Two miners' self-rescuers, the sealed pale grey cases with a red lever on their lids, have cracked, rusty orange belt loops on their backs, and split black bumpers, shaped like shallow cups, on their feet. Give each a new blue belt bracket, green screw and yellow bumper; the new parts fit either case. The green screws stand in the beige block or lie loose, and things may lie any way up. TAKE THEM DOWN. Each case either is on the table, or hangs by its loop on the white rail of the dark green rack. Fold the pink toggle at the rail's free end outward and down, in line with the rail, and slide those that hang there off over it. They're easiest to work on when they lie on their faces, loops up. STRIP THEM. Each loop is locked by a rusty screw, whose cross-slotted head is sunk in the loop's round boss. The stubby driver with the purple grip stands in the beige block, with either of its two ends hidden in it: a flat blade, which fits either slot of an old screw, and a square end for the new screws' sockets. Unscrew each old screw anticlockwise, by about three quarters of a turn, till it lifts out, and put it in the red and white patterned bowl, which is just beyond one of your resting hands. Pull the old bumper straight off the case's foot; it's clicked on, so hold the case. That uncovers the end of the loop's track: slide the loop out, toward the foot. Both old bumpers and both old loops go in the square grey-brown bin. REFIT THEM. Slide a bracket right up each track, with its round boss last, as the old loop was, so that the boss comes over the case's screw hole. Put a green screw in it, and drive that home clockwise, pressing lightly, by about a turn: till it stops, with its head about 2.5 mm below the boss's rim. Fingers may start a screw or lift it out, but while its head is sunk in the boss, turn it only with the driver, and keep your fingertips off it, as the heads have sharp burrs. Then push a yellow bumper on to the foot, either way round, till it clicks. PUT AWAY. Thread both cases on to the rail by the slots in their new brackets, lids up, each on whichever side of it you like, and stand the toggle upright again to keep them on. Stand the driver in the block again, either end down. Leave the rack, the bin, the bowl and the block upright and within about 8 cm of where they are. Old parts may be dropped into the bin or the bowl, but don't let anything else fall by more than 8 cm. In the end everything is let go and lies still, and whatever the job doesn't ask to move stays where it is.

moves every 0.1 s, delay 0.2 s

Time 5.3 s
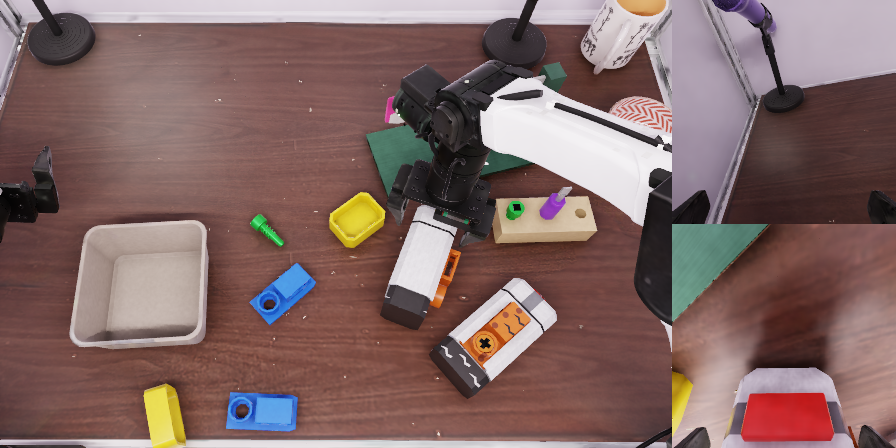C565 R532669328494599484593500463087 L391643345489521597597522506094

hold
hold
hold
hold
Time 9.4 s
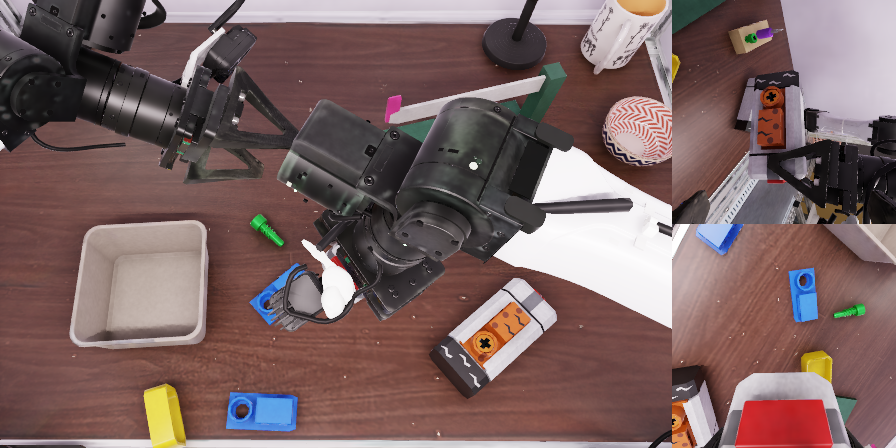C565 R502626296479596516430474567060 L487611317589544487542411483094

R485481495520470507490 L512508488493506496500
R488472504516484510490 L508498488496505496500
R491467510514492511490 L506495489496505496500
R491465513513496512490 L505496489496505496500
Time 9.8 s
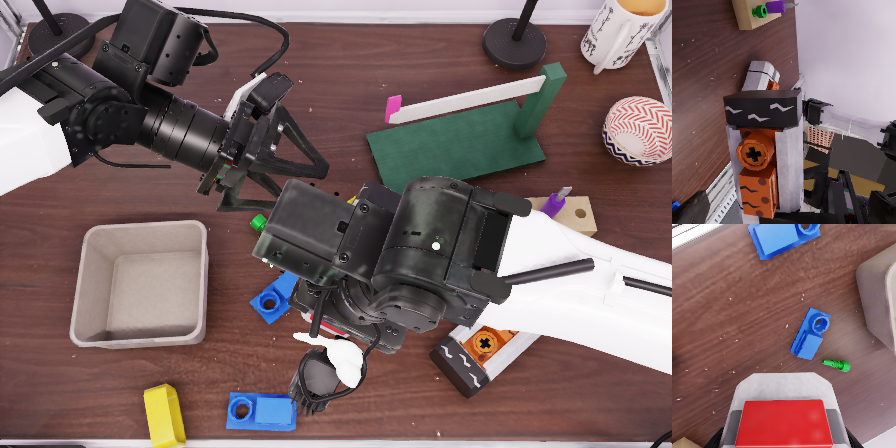C565 R499633289478596516409474533060 L491618316588543481542410488094

R491465512512497512490 L505496489496504496500
R491466511511498512490 L505496489496504497500
R492466511511498512490 L504496489496504497500
R492469510509499511490 L504496490497504497500
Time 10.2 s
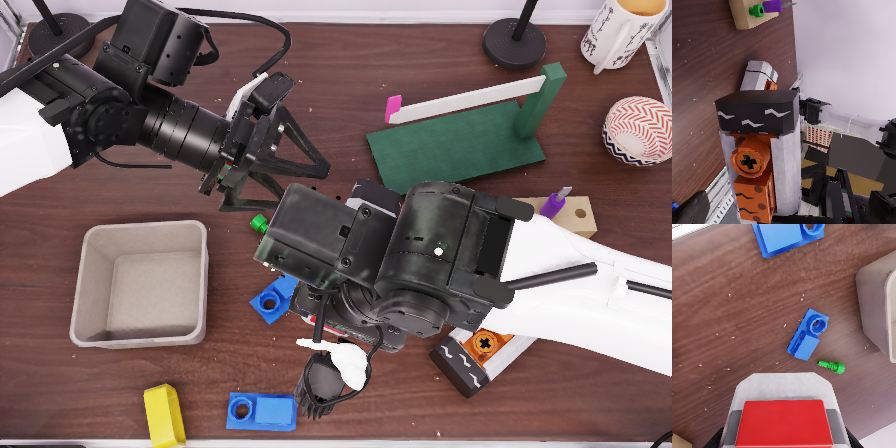C565 R499632290477596518409472530060 L492618315588542480541409489094

R493476508507500509490 L502497494498503498500
R494488505504500505490 L501499497
R494498503
R496502501
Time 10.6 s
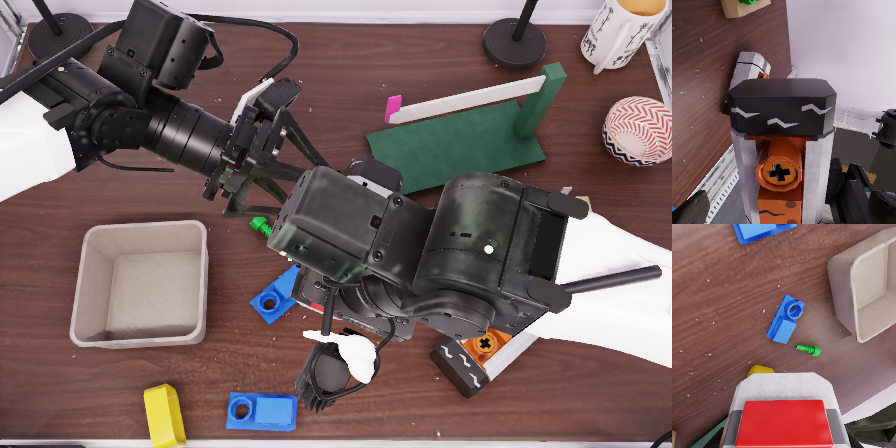C565 R498623292468591525411461526060 L493617313589539476538408490094

R497503500
R497503500
R497503500
R498503500
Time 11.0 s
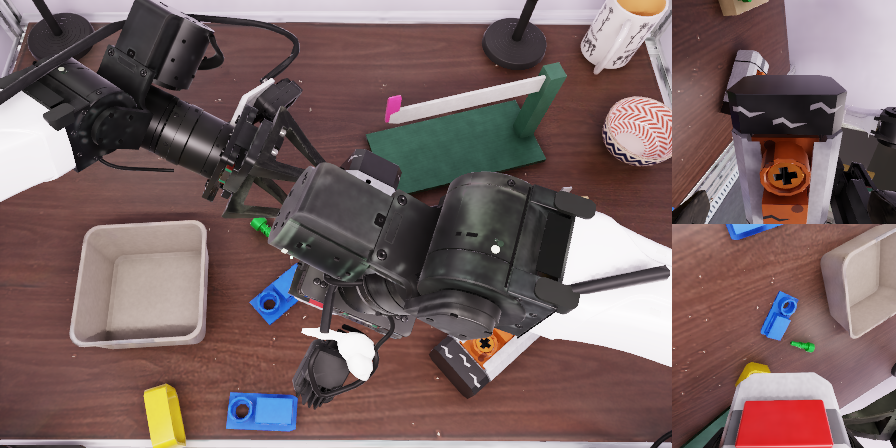C565 R497623292467591526412461526060 L493617313589539476538408490094

R498503500
R498503500
R498503500
R498502500
hold
R499498499
R499497499
hold
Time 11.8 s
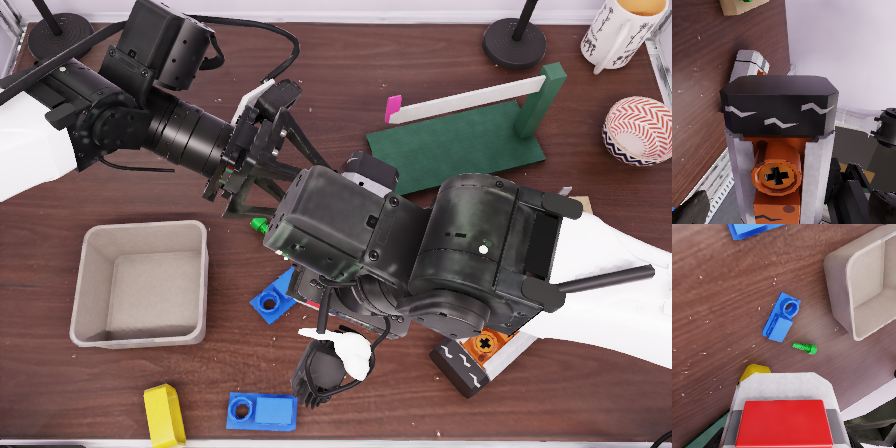C565 R497624292468591526411462526060 L493617313589539476538408490094

hold
hold
hold
hold
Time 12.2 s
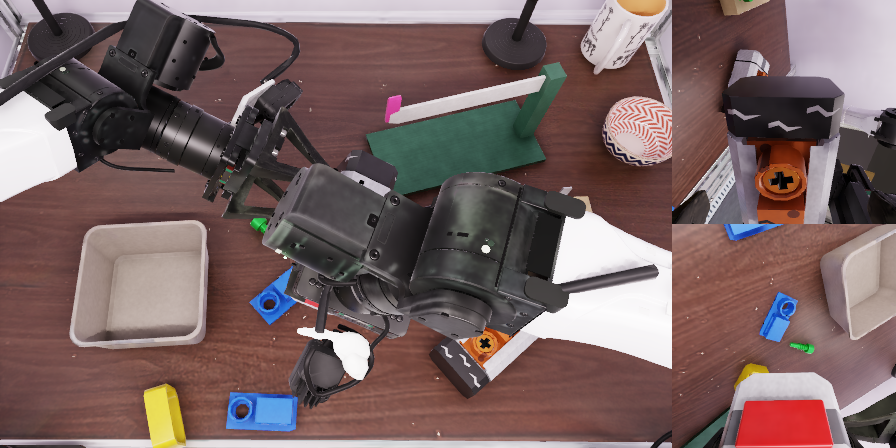C565 R497624292467591526412461526060 L493617313589539475538408490094

L506500502501498499500
L512500503502497497500
L521505500502497497500
L526509498502497497500
L528510496502497498500
L527512496501498499500
L519510499
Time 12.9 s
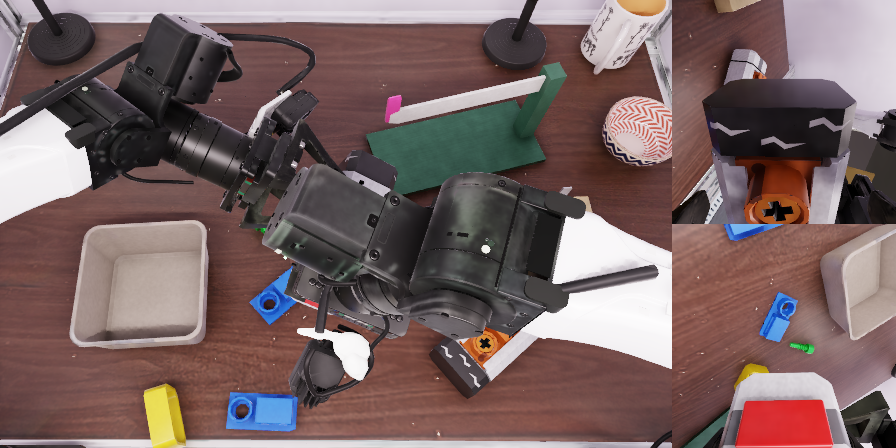C565 R497624292467591526412461526060 L499619310589538475536407490094

L512508501500498500500
L505504503
L503501504
L502501504
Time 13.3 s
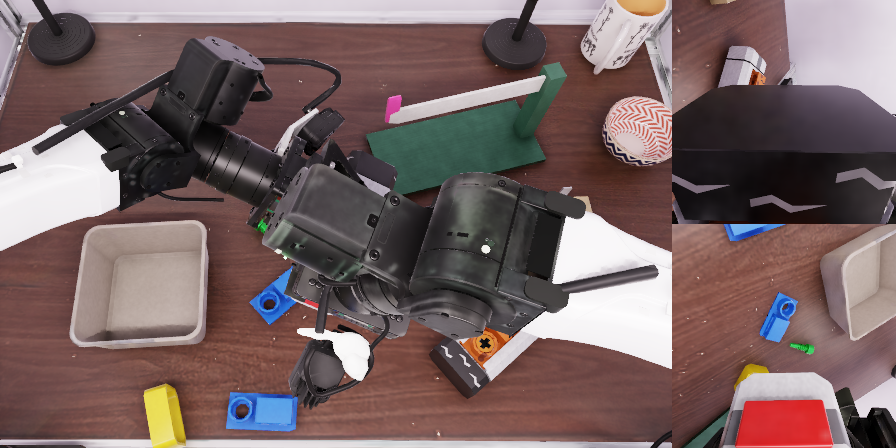C565 R497624292467591526412461526060 L504622308589538474537408491094

L502501504
L502501504
L502501504
L501501503
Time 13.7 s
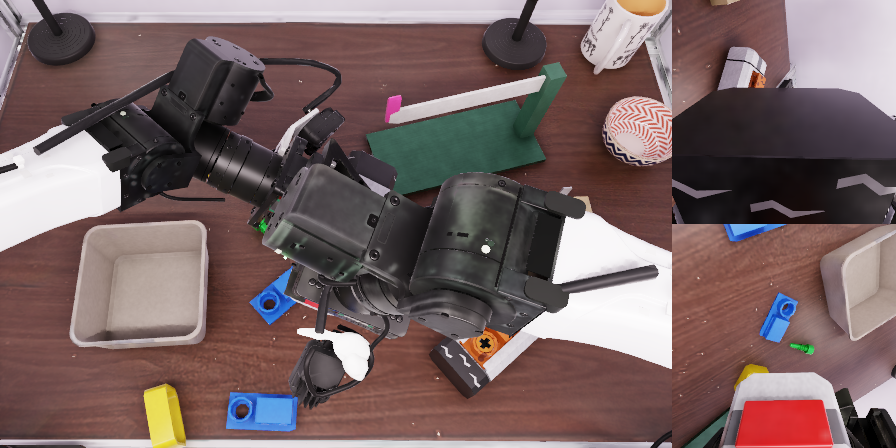C565 R497624292467591526412461526060 L504622308589538475537408491094

L501501502
hold
hold
hold
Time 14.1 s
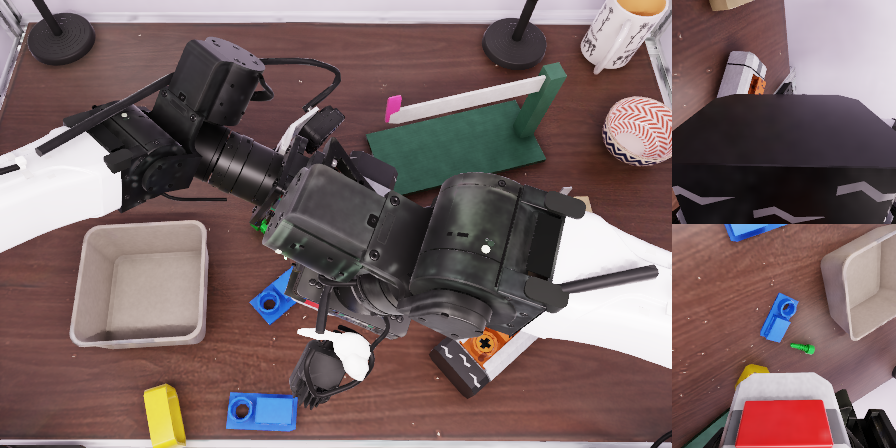C565 R497624292468591526411461526060 L504623309589538476537408491094

hold
hold
L500500499500500500460
L499500499500500500460
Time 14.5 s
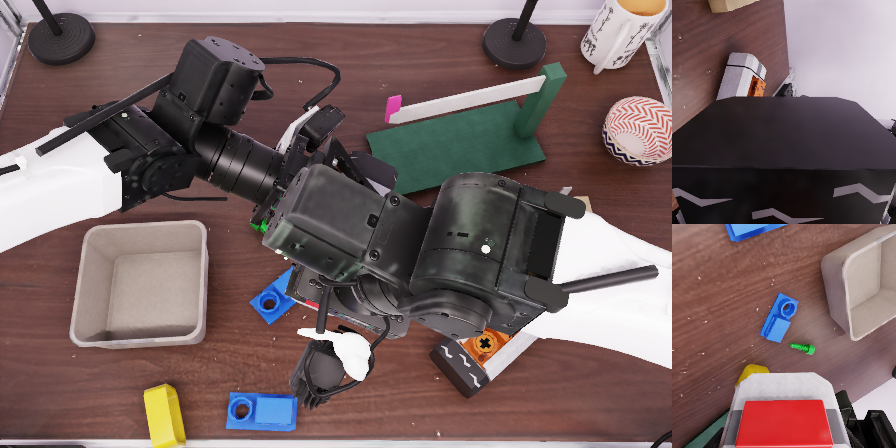C565 R497624292468591526411461526060 L504622309590538477537407490094

L499500500500500500460
L500498499500501499460
L500498499500501499460
L500498499500501499460
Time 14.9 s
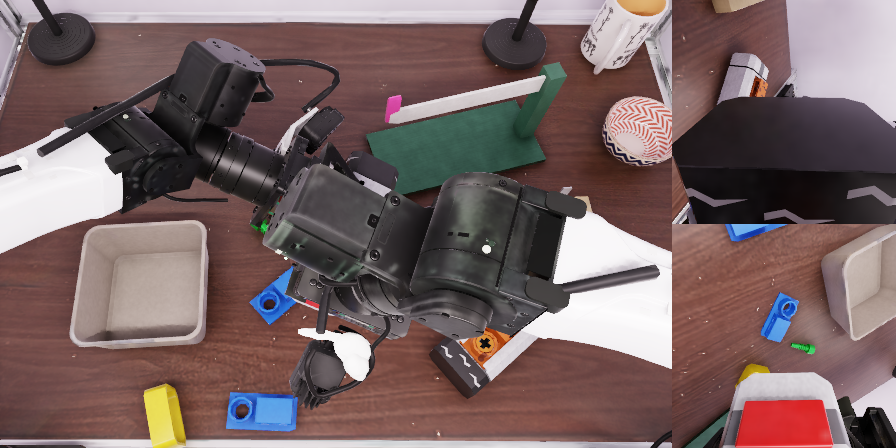C565 R497624292468591526411461526060 L504623309589539477538408491074

L500498499
L500498499
L500498499
L500498499
L500498499
L500498499
L500498499
L500498499
L500498499
L500498499
L500498499
L500498499
L500498499
R500501500500500501536
R500501500500500501536
R502501500500500500532 L500498499
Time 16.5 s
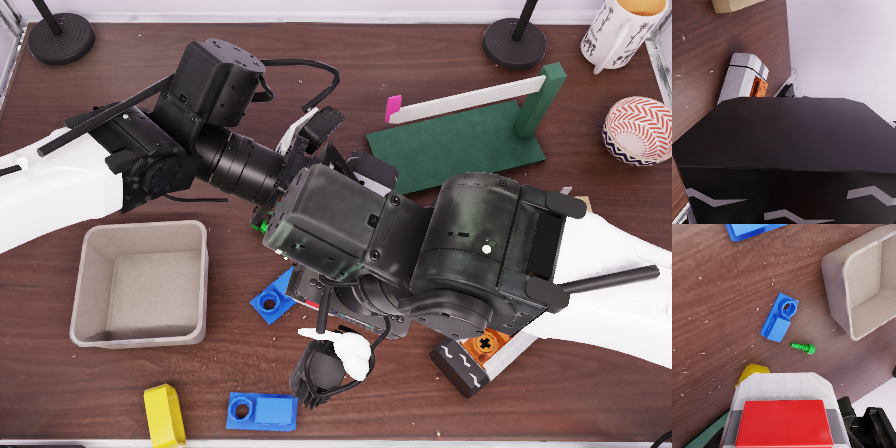C565 R497624292468591526412461526062 L504623309589539477538408491074

R510505497498500496500 L500496499
R518501493497500493500 L500493499
R524495490497501491500 L500493500
R529481486496501492500 L500494500
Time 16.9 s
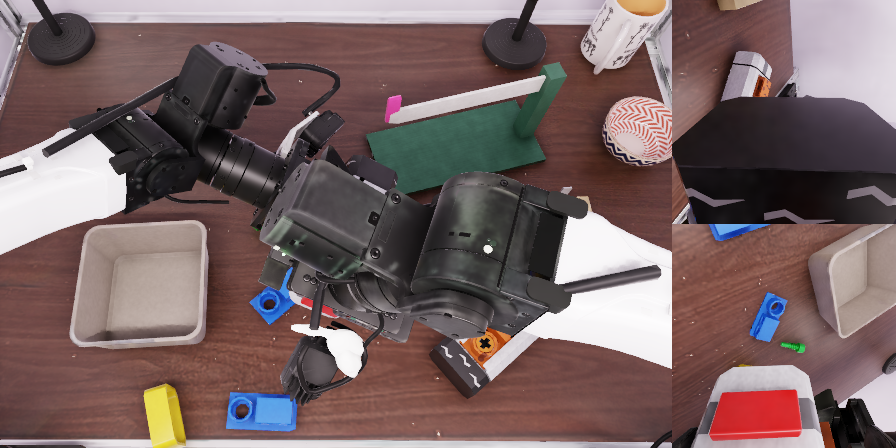C565 R495623293464589527413457525094 L504625309589539476538408492074

R531467483497502494500 L499496500501500500490
R541461486496507499500 L491500503497495506490
R552463490495512502500 L483505506493491512490
R571474496492518503500 L455500518486477524490
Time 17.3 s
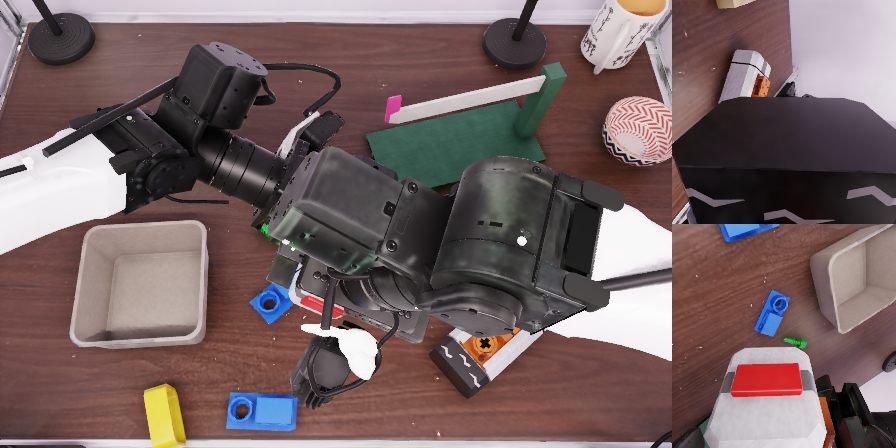C565 R498613291463589527414457526094 L504625309589539476539408492074

R582487501490522504500 L431493529483464535490
R583519505487523497500 L410485544484452539490
R574542505485522493500 L401477549487448539490
R557572502481517486500 L398482545487448539490
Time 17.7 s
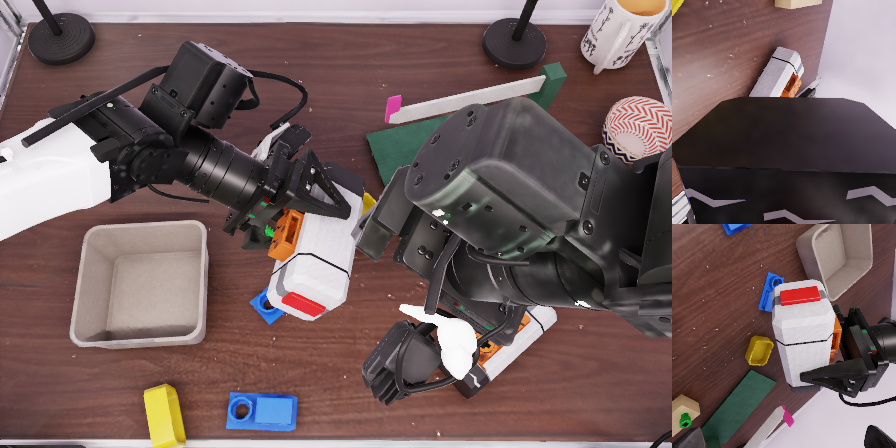C565 R519601292459585533425448541094 L490628314581558486559421517074

R545590503479515483500 L397492540484448540490
R540599503478514482500 L399500538483449540490
R540598502478514483500 L399503538484450539490
R540589500479513484500 L409515539485455536490
